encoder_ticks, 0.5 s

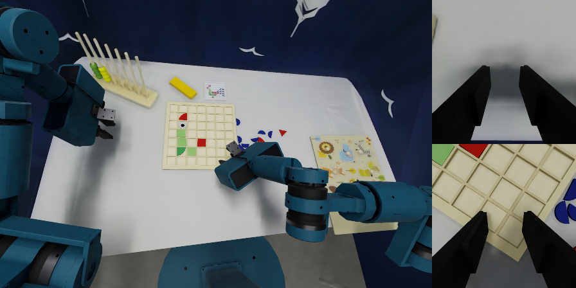R joints 132 -99 9 83 19 -83 -123, 419 4 20, 38 20 -90, 46 -89 -1, 35. L joints -117 -97 104 -92 -11 117 75, 510 318 75, 0 -18 -98, -99 11 -2, 29. Camera 255 131 583, 35 -16 -92, -12 -99 12
3546,924,2148,2991,2265,1105,650,35,712,944,3233,996,1918,3382,2898,29

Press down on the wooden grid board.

3546,924,2148,2991,2265,1105,650,34,706,941,3214,923,2058,3501,2918,29
